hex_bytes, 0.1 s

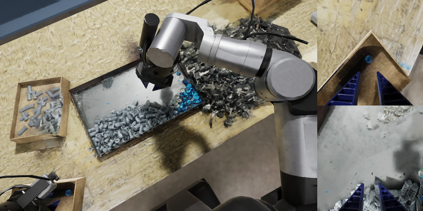R -25 689 279, -18 98 3, 93 18 -32, 25. L -305 660 -88, 18 96 21, 76 0 -65, 29. Camera 757, 1 96 29, 100 -1 0

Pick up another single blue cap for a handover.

9C08CD8277388FB967C52800800800800800800B67
